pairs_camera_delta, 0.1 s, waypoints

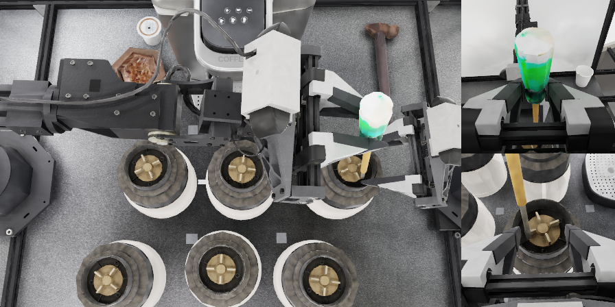R 215 17 657, -81 18 56, -2 -96 28, 50. L 147 -24 422, 99 7 15, -3 97 -25, 23. Camera 805, -2 -27 -96

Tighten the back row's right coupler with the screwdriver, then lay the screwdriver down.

R: position x=+2 y=-3 z=-11 rotation rx=-0.1 ry=+1.4 rz=+0.2 grip=-1 | L: position x=-4 y=-5 z=-19 rotation rx=+0.0 ry=-0.3 rz=-0.7 grip=-23
